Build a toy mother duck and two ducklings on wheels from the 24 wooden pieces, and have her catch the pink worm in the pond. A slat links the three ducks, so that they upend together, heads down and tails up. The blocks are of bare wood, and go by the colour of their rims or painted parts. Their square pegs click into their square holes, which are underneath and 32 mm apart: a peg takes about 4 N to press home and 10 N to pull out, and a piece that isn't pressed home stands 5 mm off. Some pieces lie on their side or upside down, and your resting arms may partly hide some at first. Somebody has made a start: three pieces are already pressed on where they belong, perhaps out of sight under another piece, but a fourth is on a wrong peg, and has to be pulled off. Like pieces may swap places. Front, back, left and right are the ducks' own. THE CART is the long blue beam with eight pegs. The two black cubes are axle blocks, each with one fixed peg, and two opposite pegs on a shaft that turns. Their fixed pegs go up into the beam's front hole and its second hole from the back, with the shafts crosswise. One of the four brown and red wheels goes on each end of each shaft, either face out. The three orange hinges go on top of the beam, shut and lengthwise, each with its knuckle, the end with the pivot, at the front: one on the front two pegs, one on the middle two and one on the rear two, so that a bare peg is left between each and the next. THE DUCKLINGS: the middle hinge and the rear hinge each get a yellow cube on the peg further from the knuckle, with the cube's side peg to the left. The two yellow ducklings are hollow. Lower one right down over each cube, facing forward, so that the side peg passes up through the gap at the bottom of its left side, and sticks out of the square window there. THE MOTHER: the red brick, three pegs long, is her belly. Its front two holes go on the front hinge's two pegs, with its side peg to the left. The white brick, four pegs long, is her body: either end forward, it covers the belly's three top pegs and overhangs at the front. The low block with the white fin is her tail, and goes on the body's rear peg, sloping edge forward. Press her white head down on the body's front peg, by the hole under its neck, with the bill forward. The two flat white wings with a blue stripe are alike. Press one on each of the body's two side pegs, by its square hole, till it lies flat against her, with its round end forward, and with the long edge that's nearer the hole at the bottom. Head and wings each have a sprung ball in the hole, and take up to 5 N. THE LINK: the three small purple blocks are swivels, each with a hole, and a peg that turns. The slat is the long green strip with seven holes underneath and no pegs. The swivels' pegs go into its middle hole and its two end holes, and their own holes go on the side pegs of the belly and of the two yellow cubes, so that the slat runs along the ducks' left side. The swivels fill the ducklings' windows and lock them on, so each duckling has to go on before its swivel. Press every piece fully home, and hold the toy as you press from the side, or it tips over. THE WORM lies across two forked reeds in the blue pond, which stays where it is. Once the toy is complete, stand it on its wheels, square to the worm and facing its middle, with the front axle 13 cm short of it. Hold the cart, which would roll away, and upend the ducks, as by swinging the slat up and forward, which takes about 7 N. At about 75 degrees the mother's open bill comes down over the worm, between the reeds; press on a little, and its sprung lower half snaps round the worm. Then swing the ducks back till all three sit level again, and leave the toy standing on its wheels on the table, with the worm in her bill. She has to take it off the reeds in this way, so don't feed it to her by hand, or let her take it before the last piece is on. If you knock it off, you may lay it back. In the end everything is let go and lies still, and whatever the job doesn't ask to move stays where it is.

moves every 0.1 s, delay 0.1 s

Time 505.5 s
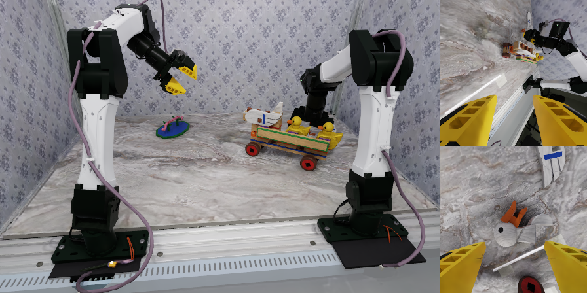C530 R579618472511593536591506458091 L476565449576565499564425481055

L495492486497499500500
L495495489496499500500
L497500492495499500500
L498504493494500501500
L499505493494500501500
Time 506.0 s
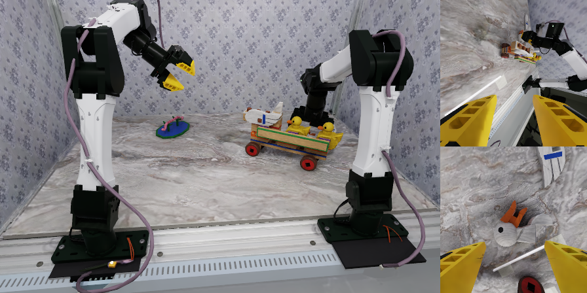C530 R579618472511593536591506458091 L475561448577564502563425480055

L499504493495500501500
L499503493494500501500
L499503493495500501500
L499502493495500501500
L499502493495500501500
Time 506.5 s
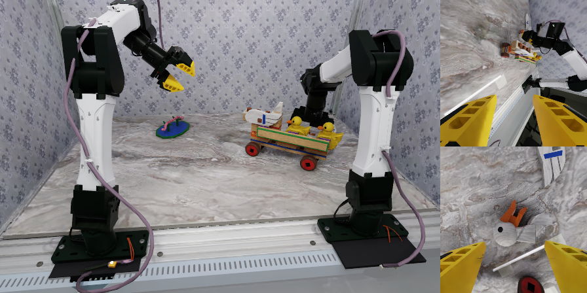C530 R579618471511593536591506458091 L475562447577564501563425481055

L499502493495500501500
L499502493495500501500
L499502493495500501500
L499502493495500501500
L499502493495500501500
L499502493495500501500
L499502493495500501500
L499502493495500501500
L499502493495500501500
L499502493495500501500
L500501495496500500500
L500500498499500500500
L500500500
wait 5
L500502499
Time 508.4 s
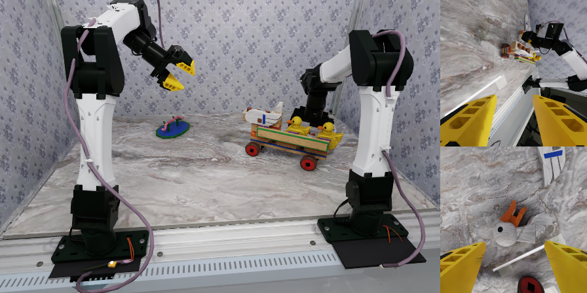C530 R579618471511593536591506458091 L475561448577564502563425480055

L500502498
L500501498
L500500497
L500500497
L500501497
L500501497
L500501497
L500501497
L500501497
L500501497
L500501497
L500501497
L500501497
L500500497
L500501497
L500501497
L500501497
L500500497
L500501497
L500501497
L500501497
L500500497
L500500497
L500500497
L500500497
L500500497
L500500497
L500500498
L500499498
L500499498
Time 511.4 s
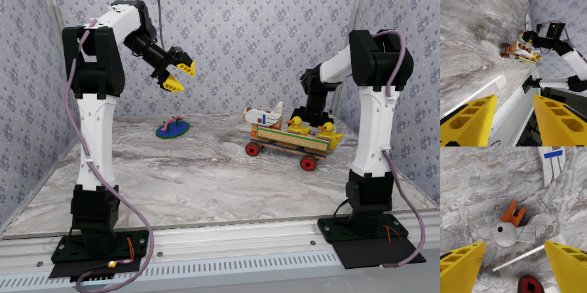C530 R579618471511593536591506458091 L475562448577564501563425481055

L500499498
L500499498
L500499498
L500499498
L500499498
L500499498
L500499498
L500499498
L500499498
L500499498
L500499498
L500499498
L500499498
L499499498
L499499498
L500500497
L500500497
L499501497
L500501497
R501506503 L500501497
R501511505 L500501497
R501512505 L500501497
R501516507 L500501497
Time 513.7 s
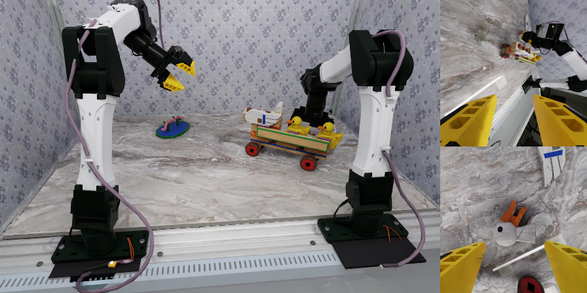C530 R579618471511593536591505458091 L475562448577564502563425480055

R502518509 L500501497
R502520510 L500501497
R502520510 L500501497
R503517509 L500501497
R503516509 L499501497
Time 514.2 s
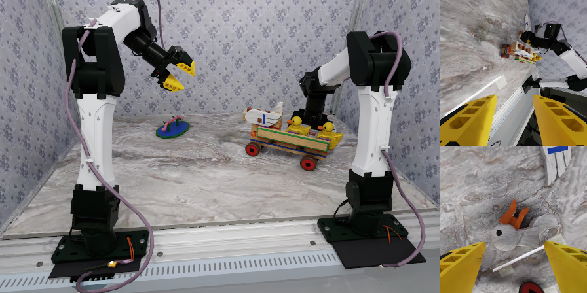C530 R579621472511593536591505458091 L475562448577564502563425480055

R503517509 L499501497
R503517508 L500501497
R503516507 L500501497
R502513506 L500501497
R502512506 L499501497
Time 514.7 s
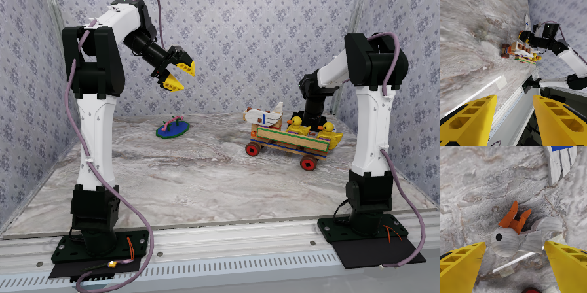C530 R579623473511593536591506458091 L475562448577564502563425480055

R502512506 L500501497
R503512505 L500501497
R502510504 L500501497
R501505503 L500500498
R501501503 L500500498
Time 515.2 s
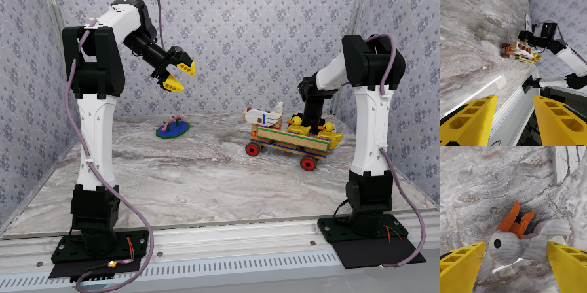C530 R579626474511593536591505458091 L475562448577564501563425481055

R502500502 L500499498
L499499498
L500499498
L500499498
L500499498
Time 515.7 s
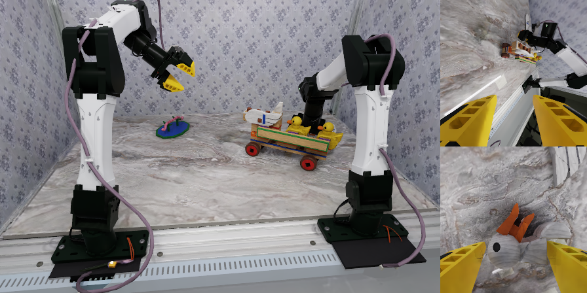C530 R580626475511593536591506458091 L475562448577564501563425480055

L499499498
L500499498
L500499498
L500499498
L500499498
L500499498
L500499498
L500499498
L500500498
L500500497
L500501497
L499501497
R499499500500500501460 L499501497
R500499500500500501460 L500501497
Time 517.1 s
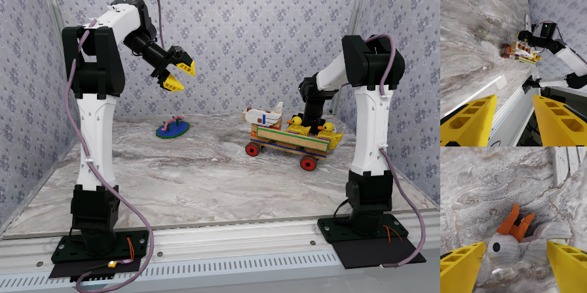C530 R580626475511593536591506458083 L475562448577564502563425480055

R500499500500500500460 L500501497
R500499500500500500460 L499501497
R500499500500500500460 L499501497
L499501497
L500501497
L500501497
L500501497
L499501497
L500501497
L500501497
L500501497
L500501497
L500501497
L500500498
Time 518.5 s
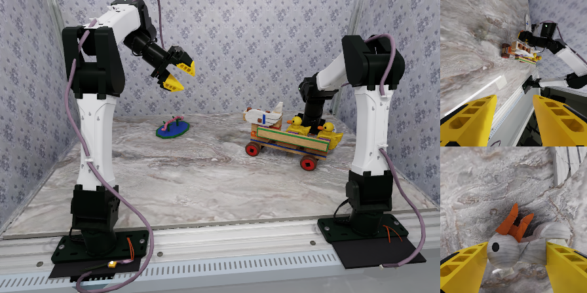C530 R580626475511593536591506459076 L475562448577564501563425480055

L500500498
L500500498
L500500498
L500500498
L500500498
L500500498
L500500498
L500500498
L500500498
L500500498
L500500498
L499500498
L499500498
L500500498
R499485501 L500500498
R498470501500499500490 L500500498
R486448503503492502490 L500500498
R474430503507486504490 L500500498
R462416497510480505490 L500500498
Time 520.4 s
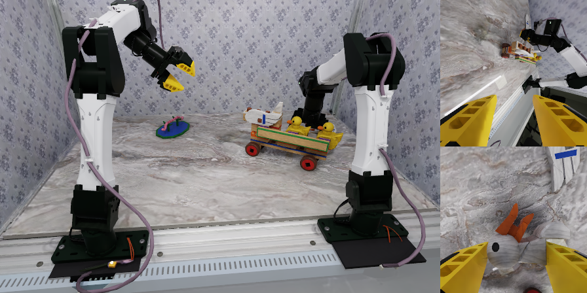C530 R578619476509593535592506461076 L475562448577564501563425480055

R454409493511476506490 L500500498
R449410485511473507490 L500500498
R450416478510472506490 L500500498
R453421468510471506490 L500500498
R453422463511471506490 L499500498
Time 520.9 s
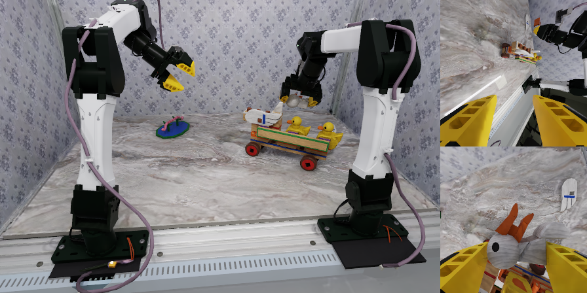C530 R563587475490587548598517489076 L475562448577564501563425480055

R449423459514468507490 L499500498
R445424457517465507490 L500500498
R438436458520461508490 L500500498
R432446461523458509490 L500500498
R425467470525457510490 L500500498
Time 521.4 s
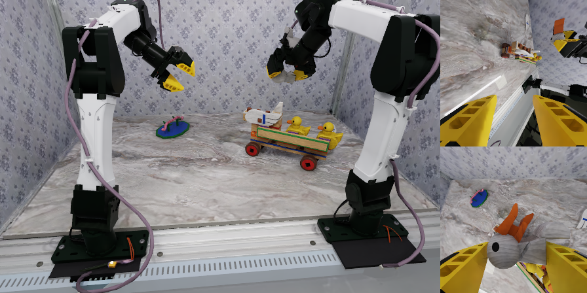C530 R544562461463577552592523532076 L475562448577564501563425480055

R420482479528457511490 L500500497
R417505485529458512490 L499501497
R415516490532459514490 L499501497
R419521484534461517490 L500501497
R423519479537462520490 L500500497
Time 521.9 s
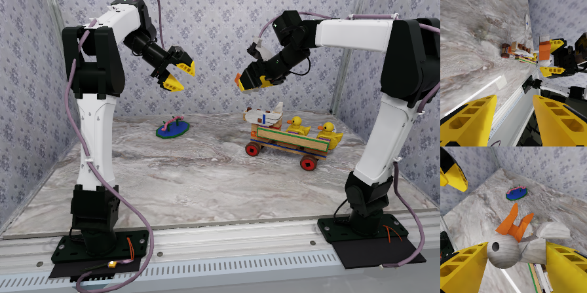C530 R517570451434564538562519576076 L475562448577564502563425480055

R433514471537464521490 L500501497
R442509465536466522490 L500501497
R455501467532472521490 L507507496498501501500
R465497470528477519490 L515514495496501501500
R476487482522485516490 L521521494494502501500
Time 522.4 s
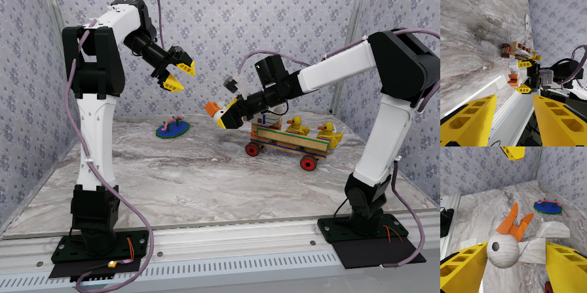C530 R498587437414545522526503597076 L475563448576564500563425481055

R483481491517490513490 L527522495496502501500
R488480496512494511490 L525517502
R491485496509495508490 L522515510507500500500
R493490495507495507490 L515505519514499499500
R493492495506496506490 L510499526518499498500
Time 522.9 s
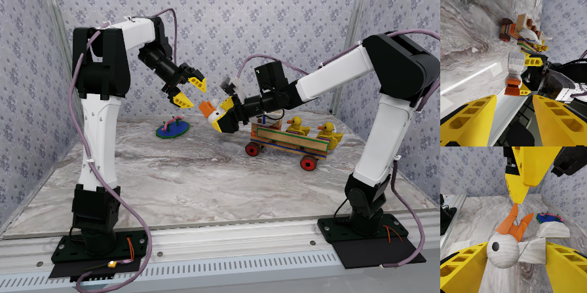C530 R494585435409536520519493598076 L483572439574565484565424496055

R494493495505496505490 L507495528520499498500
R495494497504498504490 L506495527520499498500
R497494500503499503490 L506495527519499498500
R499495501 L506496526519499498500
R500497501 L506496526518500498500
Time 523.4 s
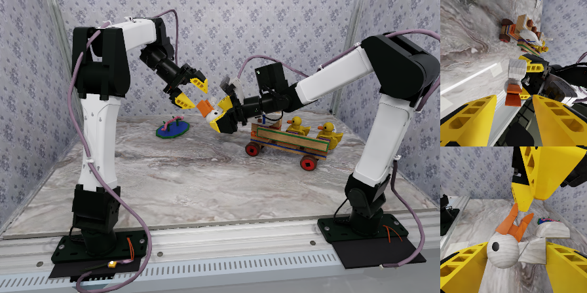C530 R492584434407531518515489598076 L484572439574565486565425495055

L505498524516500498500
L505498523515500498500
L504498521513500498500
L504498518511500498500
L503497515509500498500
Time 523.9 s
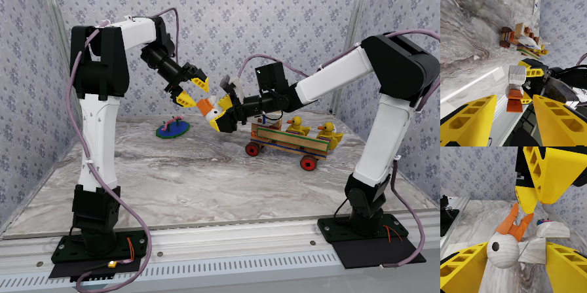C530 R492583434406530518515489598076 L484572442574566491566425490055

L503498511507500498500
L502498507505500499500
L501499504
hold
hold
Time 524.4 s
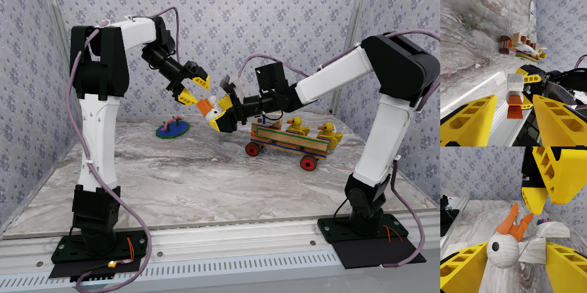C530 R492583434406530518515489598076 L485572445575566495564425484055

hold
hold
L505504499
L509507499
L509508499
L508507501
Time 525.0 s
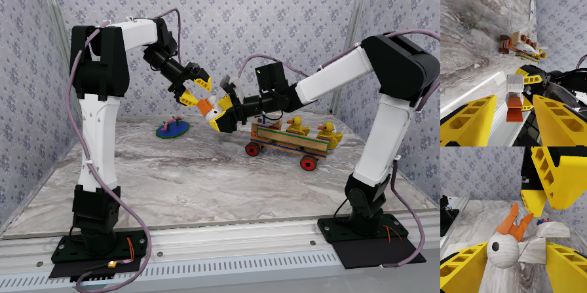C530 R492583434406530518515489598076 L486573445575566495564425485055

L507505503
L507505503
L507505503502500500500
L505503503
L504503503
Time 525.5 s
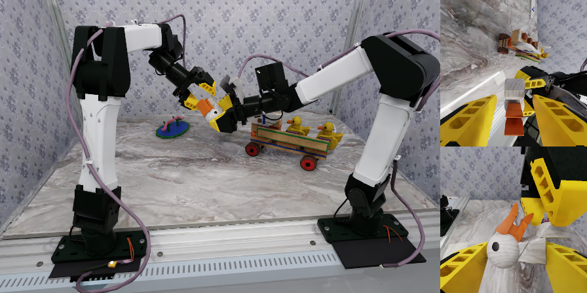C530 R492583434406530518515489598076 L490576444575566494565425484055

L505504502
L505504502
L503502502
L501500503
L500500503
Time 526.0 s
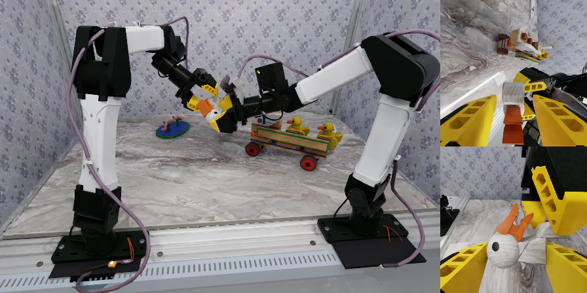C530 R492583434406531518515489598076 L491577444575566495564425484055

L500501502
L500501502
hold
hold
L499501500500500500460
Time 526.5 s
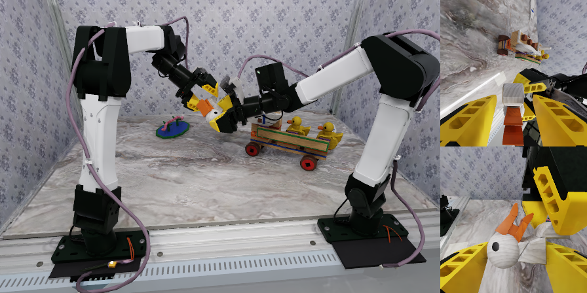C530 R492583434406531518515489598076 L492577445575566496564425483055

L499501500500500500460
L499500500500500500466
L500499500500500499473
L500499500500500499473
L500499500500500499473
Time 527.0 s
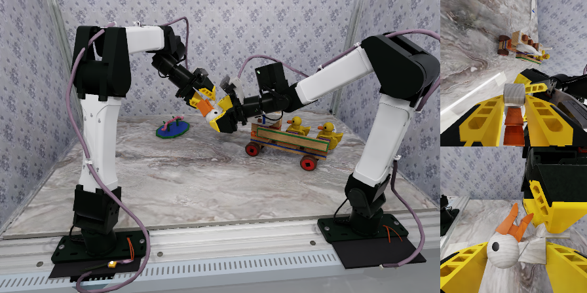C530 R492583434407531518515489598076 L491577445575566496565426483029

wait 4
R499499501500500500515
R500499501500500500515
R500499501500500500514
L501498500
L501498500
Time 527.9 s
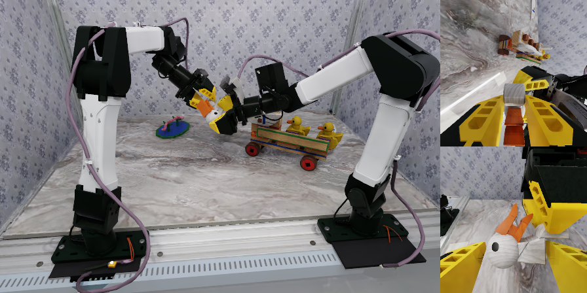C530 R492584434407531518515489598090 L491577445575566496565426484029

L501498500
R504497499 L501498500
R509496498
R517493496
R524493494
R520500492
R511507491497497498500
R504513491496496498500 L486497498499493503490
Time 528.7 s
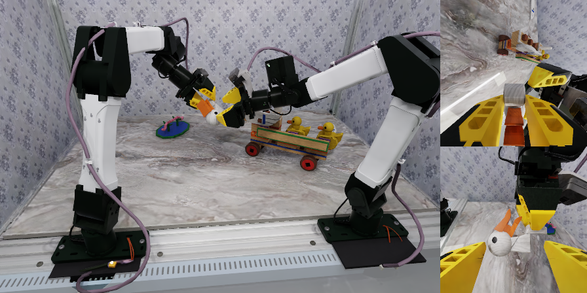C530 R498578435406528522519486597090 L492577445575566495564425484029

R502514492496496498500 L471495496497487506490
R502513492497496498500 L453494491493476510490
R502512493497497498500 L438495491490467513490
R502510495497498498500 L447497494482463510490
R501507497 L462499499477462505490
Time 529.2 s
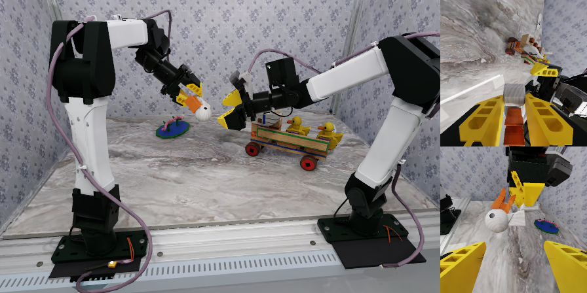C530 R498580433406529519516488598090 L479572441572569508569428501029

R506497500501499499500 L482501505470465498490
R511490501503500500500 L493503507465466494490
R511474505509502501500 L502499510462468490490
R507457508514502502500 L509494513461471487490
R502445510518503502495 L512495514463475486490
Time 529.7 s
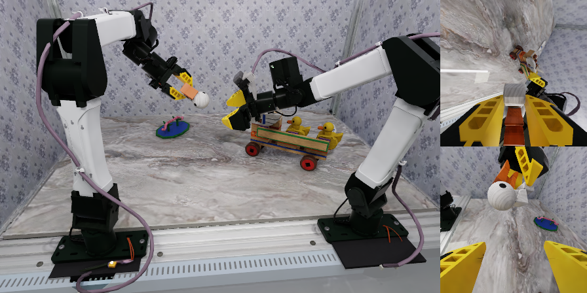C530 R502579433407530519516486598090 L475567442571569515556432548029

R499437515521505503495 L513499512463478486490
R499440516521506502488 L512501508466481488490
R500447514519507502491 L511501508469484490490
R495462513514506501495 L510501507473487492490
R491473513510506501500 L509502506476489493490
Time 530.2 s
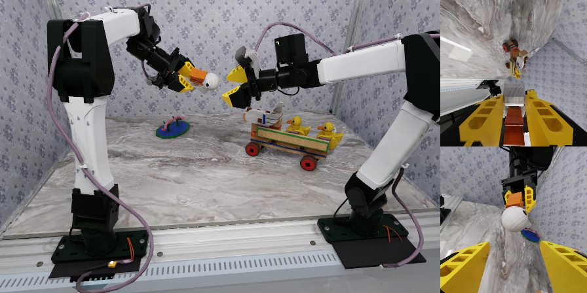C530 R501562437406523526518467593077 L479563445578561511531446578029

R492480511507505501500 L506506505481492495490
R492485508505504500500 L504509504485495497490
R494490508503504500500 L503511504489498499490
R494491507502503500500 L502511504491499500490
R494492507502503500500 L501511504492499501490
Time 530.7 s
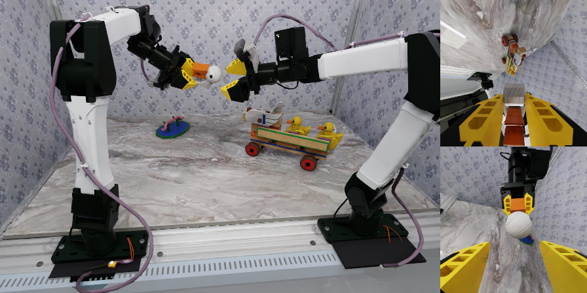C530 R501558438407521529520462590076 L480561446581557510522454586029

R494491507502503501500 L501511504493499501490
R496493506502502501500 L501511503494499501490
R498496504 L500507501496500501490
R499497503 L500503499
R499496501
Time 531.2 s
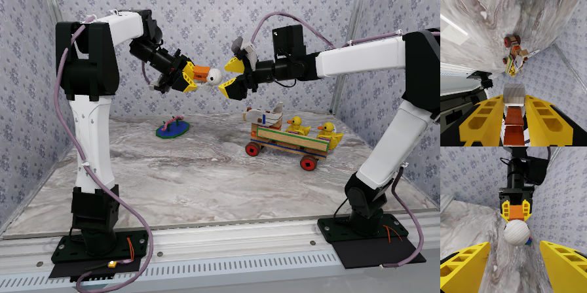C530 R499557439407521531521461590076 L481564447581558507521460589029

R499496500
R499497500
R500498500
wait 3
R493500503
R488501505
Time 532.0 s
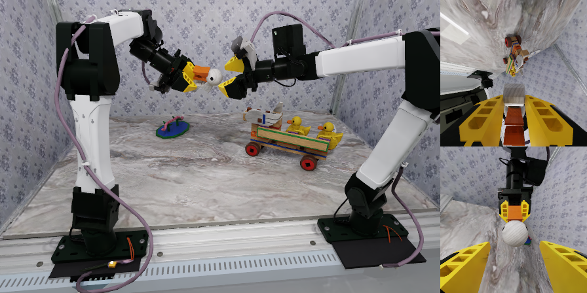C530 R499556440408521532522461589076 L481564447581559507521461590029

R487501504
R488500504
R490498504501500502500
R490496505
R491498504
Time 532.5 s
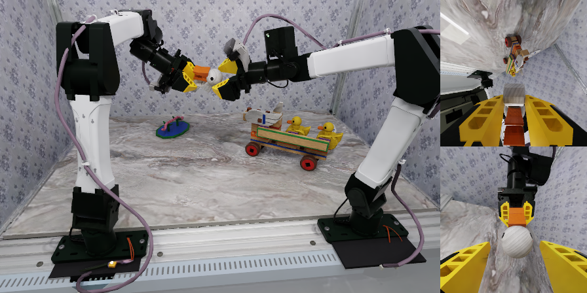C530 R495558441407521531520460589076 L481564447581559507521461590029

R493497503
R493497503
R493498503
R493499503
R495499502
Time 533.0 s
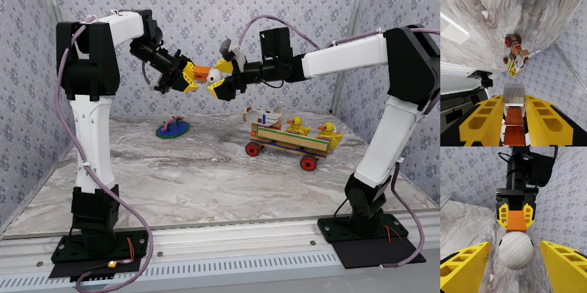C530 R491558442407521530520459589076 L481564447581559507521461590029

R498498501
R499497501
R499497501
R499497501
R499497500
hold
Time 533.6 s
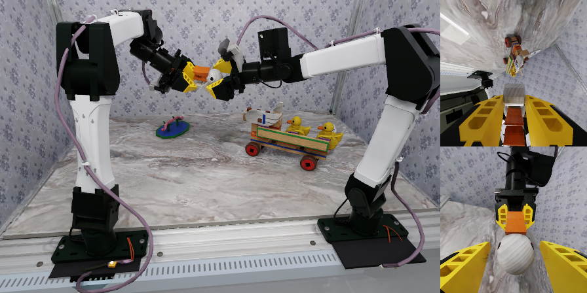C530 R491558443407520531521460589076 L481564447581559507521461589029

hold
hold
hold
R500500500501499500460
R500500500501499500460
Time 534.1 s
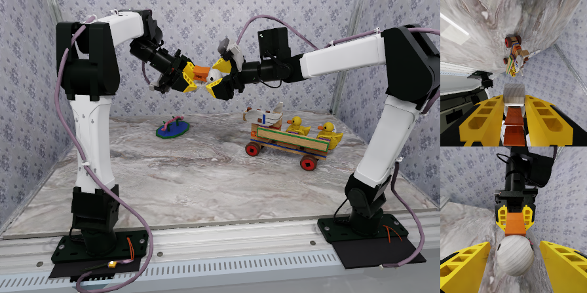C530 R491558442407520531521460589076 L481564447581559507521461589029

R500501500500499500460
R500501501500500500460
R501501501501500500460
R501501501501500500460
hold
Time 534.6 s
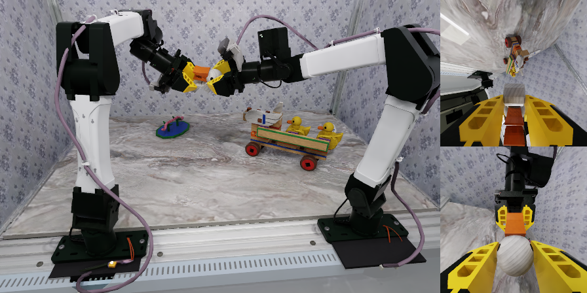C530 R490558443407520531521460589047 L481564447581559507521461589029

hold
hold
hold
L500499500500500500520
L500499500500500500520
L500499500500500500518
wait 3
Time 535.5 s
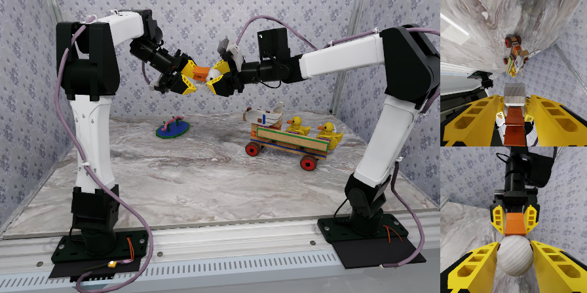C530 R490558443407519531521460589047 L481564447581559507521461589047

L496496500
L492493500
L485489499
L479488498
L481495500497499500500
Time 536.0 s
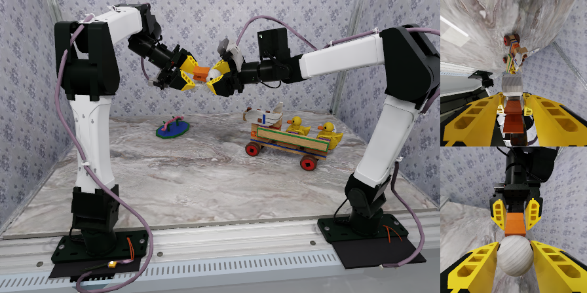C530 R490558443407519531521460589047 L479560446581559508522457588047

L487504500495499499500
R506496495 L492511502498503500500
R512492491 L490511506503506500500
R520488484 L495518513513511502516
R526482479 L501524517521516503516
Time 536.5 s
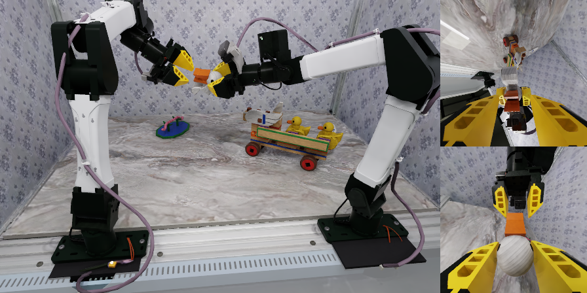C530 R491559442407520531521460589047 L476557446580559508526453585051

R536481477497501498490 L509531520529520504531
R541484476493502495490 L514539525535523506523
R543493495483508487490 L519542527539525507513
R540500513474512480490 L521539528543526507500
R538505527466516475490 L520538529545526507500
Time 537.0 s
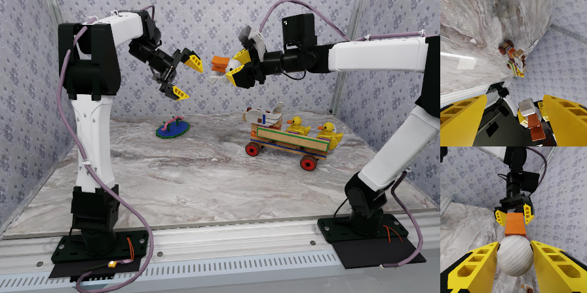C530 R505549438410523536526461589047 L480566450580559508546430555087

R539515532462519471490 L520538529546525508500
R542536528457520468490 L521536528547525508500
R546550522454520466490 L522535527548525508500
R537562519459516470490 L523532525549525507500
R527566518465513475490 L523531524549524507500
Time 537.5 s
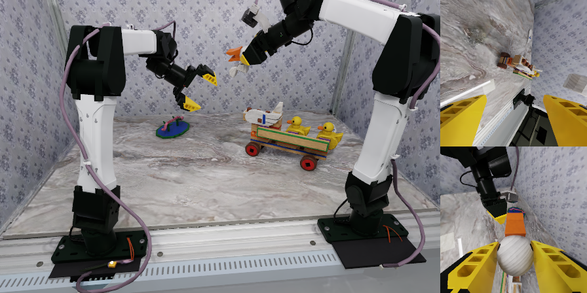C530 R517546455430558541539485591047 L489577456580559512559420497087

R512563513474508482490 L524528521550524507500
R501553514482505488490 L524525520550523507500
R497540512489504493490 L524522517551522507500
R494530512494503497490 L524520515551522506500
R495525511496503499490 L522516513549520506500
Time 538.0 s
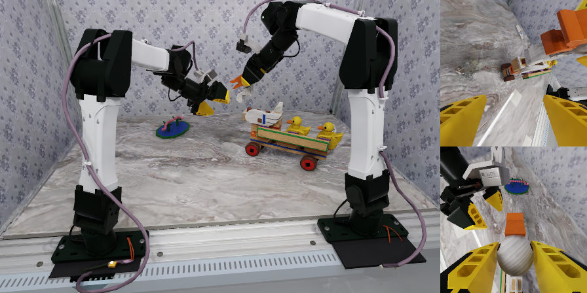C530 R519567464445578529545498589047 L500587457581556516553440440087

R494527511496502499490 L520510512547518505500
R499530506495502499490 L517506511542514504500
R503530501495502498490 L514504509537512503500
R504523498495502498490 L511501508533509502500
R502510498497502499490 L509498507529508502500
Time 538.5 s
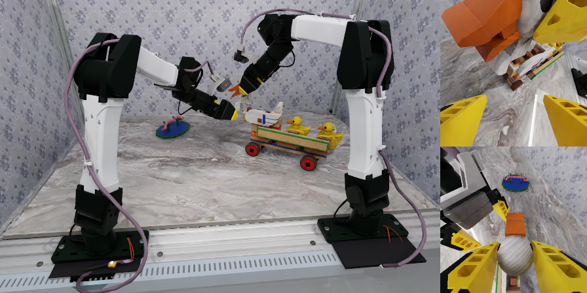C530 R518576466446579528545499589047 L508592457583552521538476410087

L506497507522504501500
R501500498 L503494508516502500500
R503501497 L500495508511500499500
R503502496497502500490 L498496507508499499500
R503502496497502500490 L498497506507498500500
